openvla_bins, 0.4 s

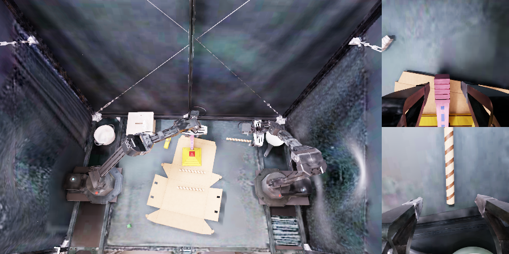R 356 72 1299, -31 35 88, 12 -91 41, 68. L 12 54 1321, -2 32 95, 100 4 1, 44. Camera 1250, 2 -43 -90

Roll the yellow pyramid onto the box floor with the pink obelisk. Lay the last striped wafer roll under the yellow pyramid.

130 134 141 128 130 121 255 128 128 128 128 128 128 163
